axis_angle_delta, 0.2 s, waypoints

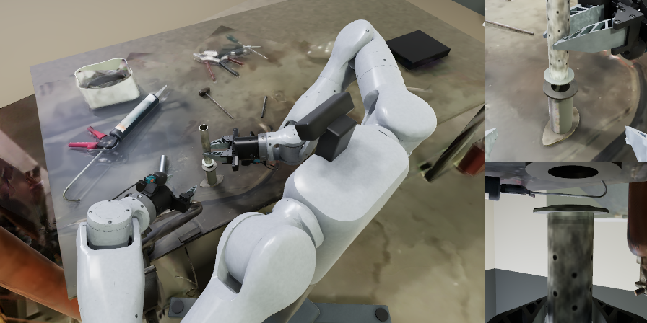R 377 28 161, 69 72 -12, -72 69 0, 23. L 329 151 167, 30 -81 -50, -94 -34 0, 75. Camera -96 340 840, 44 -42 -80, -69 -72 0

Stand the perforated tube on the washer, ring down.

right position: 0.0 0.0 -0.6; rotation: 0.50 0.73 0.47 0.2; gripper: 1.1
left rotation: -0.70 -0.30 -0.65 0.1; gripper: 7.4
